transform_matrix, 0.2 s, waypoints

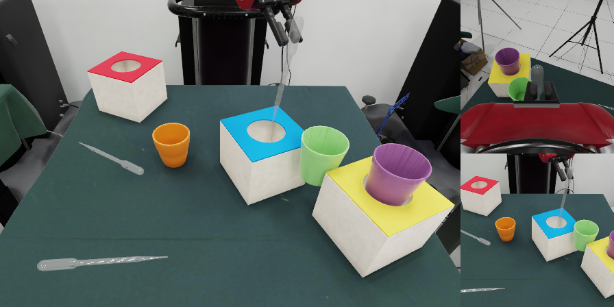R 638 72 299, 77 33 -55, 40 -92 1, 9. Camera 1070 -35 458, -75 5 -66, 4 100 2
matrix: 0.505 0.395 0.767 0.638 0.223 -0.919 0.326 0.072 0.834 0.007 -0.552 0.299; gripper: 0.009

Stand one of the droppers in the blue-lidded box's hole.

matrix: 0.509 0.391 0.767 0.640 0.216 -0.921 0.326 0.068 0.833 0.000 -0.553 0.294; gripper: 0.005
